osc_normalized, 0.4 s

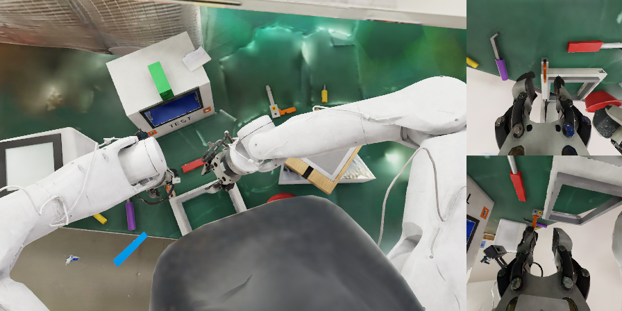R 321 8 131, 1 54 -84, -97 -19 -14, 33. L 357 128 93, -5 0 -100, 6 -100 0, 35. Camera 179 -8 1038, 19 -7 -98, -34 -94 0

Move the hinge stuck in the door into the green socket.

[-0.026, 0.111, -0.154, -0.010, 0.095, -0.116, 0.46, -0.008, -0.007, -0.003, -0.008, 0.006, 0.006, 0.44]
